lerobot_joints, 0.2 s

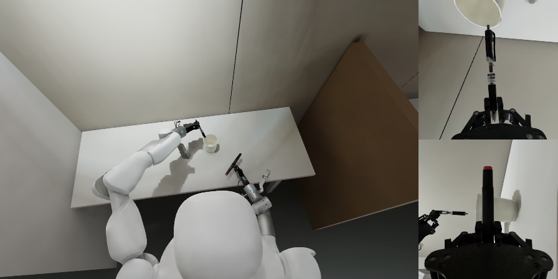R joints -2 -2 8 -78 72 28 22, 499 -146 90, 91 42 -4, 0 -10 -99, 15. L joints -108 13 140 -61 25 -6 6, 688 50 254, 65 -51 -57, 31 86 -41, 10. Camera 47 24 1247, 48 -3 -88, -8 -100 0
{"right_j1.pos": -2.2, "right_j2.pos": -2.5, "right_j3.pos": 8.4, "right_j4.pos": -78.3, "right_j5.pos": 72.4, "right_j6.pos": 27.9, "right_j7.pos": 22.3, "right_grip.pos": 21, "left_j1.pos": -107.6, "left_j2.pos": 12.9, "left_j3.pos": 140.1, "left_j4.pos": -60.9, "left_j5.pos": 25.4, "left_j6.pos": -5.6, "left_j7.pos": 5.6, "left_grip.pos": 14}

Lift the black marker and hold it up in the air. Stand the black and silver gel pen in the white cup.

{"right_j1.pos": -4.2, "right_j2.pos": -5.4, "right_j3.pos": 8.6, "right_j4.pos": -78.7, "right_j5.pos": 74.9, "right_j6.pos": 26.2, "right_j7.pos": 23.4, "right_grip.pos": 0, "left_j1.pos": -108.4, "left_j2.pos": 9.7, "left_j3.pos": 139.7, "left_j4.pos": -59.8, "left_j5.pos": 34.4, "left_j6.pos": -5.5, "left_j7.pos": 5.4, "left_grip.pos": 0}
